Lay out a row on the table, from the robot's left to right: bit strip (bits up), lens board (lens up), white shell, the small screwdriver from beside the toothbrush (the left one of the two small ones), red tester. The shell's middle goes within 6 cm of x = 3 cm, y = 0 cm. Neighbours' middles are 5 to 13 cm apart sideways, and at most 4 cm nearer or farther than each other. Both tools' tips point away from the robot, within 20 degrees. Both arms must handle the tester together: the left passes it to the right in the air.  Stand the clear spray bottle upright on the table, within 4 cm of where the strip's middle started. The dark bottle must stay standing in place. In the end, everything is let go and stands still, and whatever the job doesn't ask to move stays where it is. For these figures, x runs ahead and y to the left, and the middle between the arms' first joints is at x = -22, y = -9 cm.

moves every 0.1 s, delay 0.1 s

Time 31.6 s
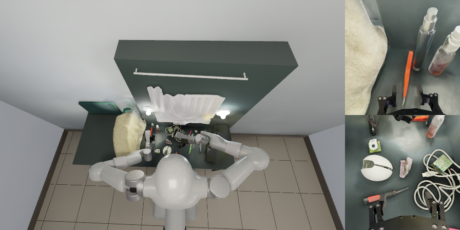C566 R507799324437577513519500598070e614716282 L442821346490559580599501511036e384744265

R503498504 L501500503501497499500
R501498503
R500498502
R500498502
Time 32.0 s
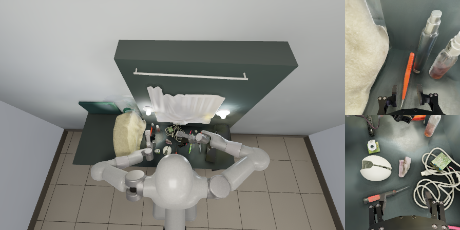C566 R507799325437577513521501598070e614716281 L442821346489559580599500514036e385746266

R500498502
R500499502
R500499501
R500499501501500500464 L499507506500501500494
R500499501501500500464 L498513511500502500494
R500500500500500500474 L498513512
R500500500500500500492 L499509510
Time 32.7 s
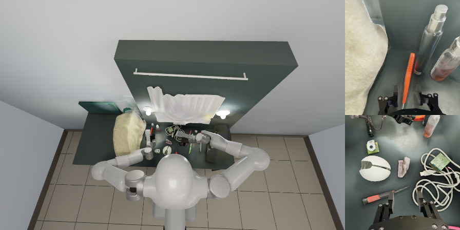C566 R507799325437577513521500598036e614716281 L441825349490559580599500512030e386746267

L500505507
L500505506
L500505505
L500505504
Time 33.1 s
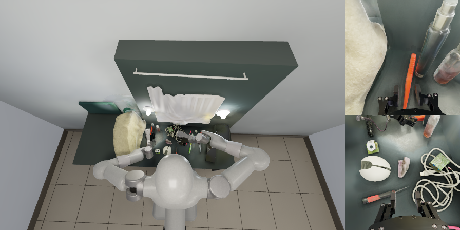C566 R507799325437577513521500598035e614716281 L441828352490559580599500512030e387748268

L500505503
L500506503
L501507503
L501505501
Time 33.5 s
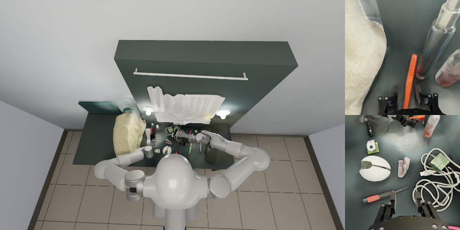C566 R507799325437577513521500598035e614716281 L441830353490559580599500512030e388749268

L501502500
hold
hold
hold
L500501500500501500470
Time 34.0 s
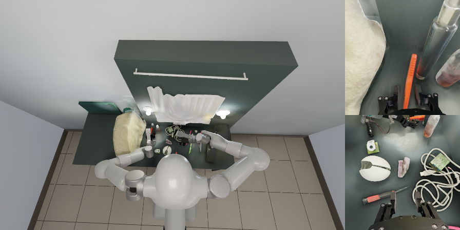C566 R507799325437577513521500598035e614716281 L441830353490559580599500512030e389749268

L500501500500501500470
L499500499500500500481
L499500500500500500491
L500500500500500500491
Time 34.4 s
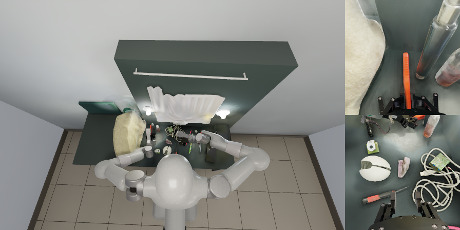C566 R507799325437577513521500598035e614716281 L441831353490559580599500512010e388749268

L500500500500500500491
L501489491
L502479482
L504475469
L505476460
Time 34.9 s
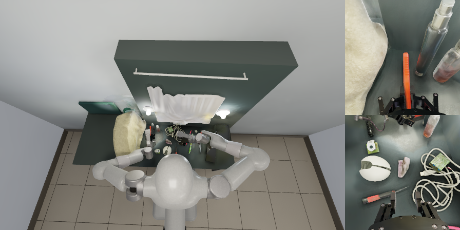C566 R507799325437577513521500598035e614716281 L441824347490558581599501512010e385746265

L507479460500503499491
L509482465500506499491
L506486473500505500491
L510491483500510501491e491490485
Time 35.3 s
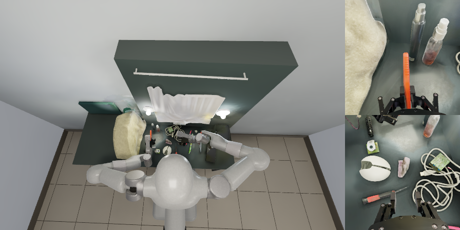C566 R507799325437577513521500598035e614716281 L444816333495558581600500506010e381740260

L516493490500516501491e491487486
L515495495500518501491
L515496498501519501491
L515496500502519501491
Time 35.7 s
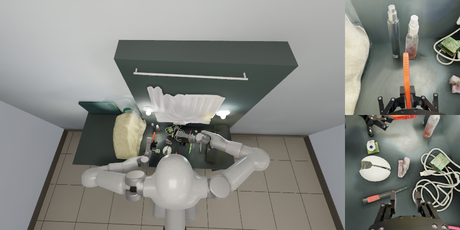C566 R507799325437577513521500598035e614716281 L452814330515558580598501480010e378735256

L514497501502519502491
L514497502502519502491
L514497502501519502491
L513497502501518502491
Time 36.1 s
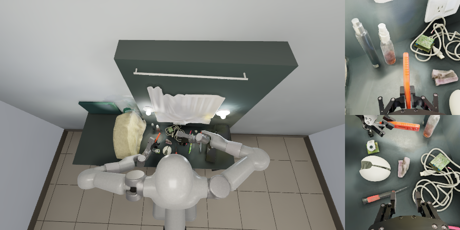C566 R507799325437577513521500598035e614716281 L459813329537557573588503453010e376730254

L513496503502518501491
L514496503502519501491
L514496503502519502491
L514495504503518501491
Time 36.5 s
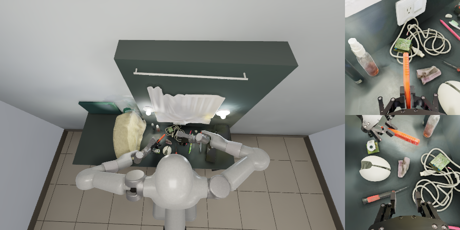C566 R507799325437577513521500598035e614716281 L466812329555557561572505431010e375728255

L514495504502518501491
L515495504502519501491
L516494505503519501491
L516495504502518501491
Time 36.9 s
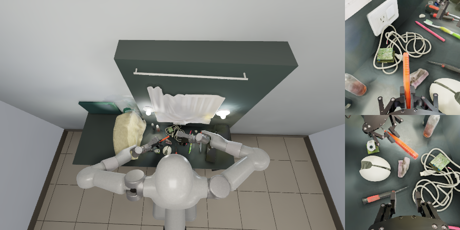C566 R507799325437577513521500598035e614716281 L473811328570556545550507414010e376728258

L516495504502519501491
L516495504502519501491e507512513
L516495505503518501491e509514515
L516496503502518500491
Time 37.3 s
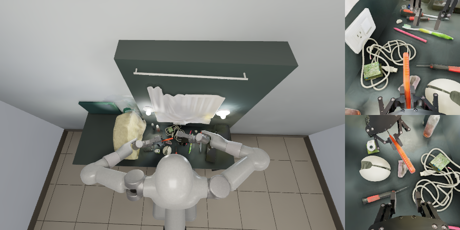C566 R507799325437577513521500598035e614716281 L479810328578557525524509403010e379732264

L517496502502519500491
L510496505502511501491
L509496505502509501491
L509497502501512501491
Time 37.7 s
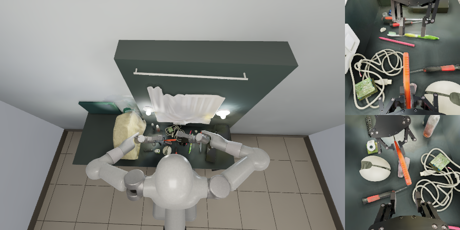C566 R507799325437577513521500598035e614716281 L484809328581558509504511401010e383735270

L511496503501512500491
L507497504501506500491
L506498502501505500491
L506499500501508500491
